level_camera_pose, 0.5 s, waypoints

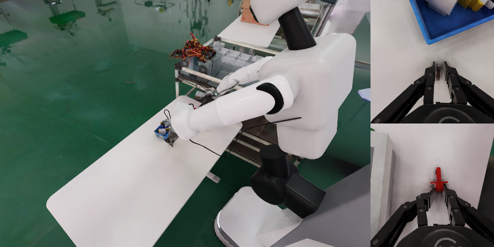R 113 980 1120, -42 85 33, 35 -18 92, 15. L -94 984 781, -20 94 28, 81 0 58, 15. Camera 997, 0 71 70, 100 0 0
R528745530458585533535482592015 L476746445480594528581500558015

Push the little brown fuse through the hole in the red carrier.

R528745530458585533535482592000 L476746444480594527581500558000
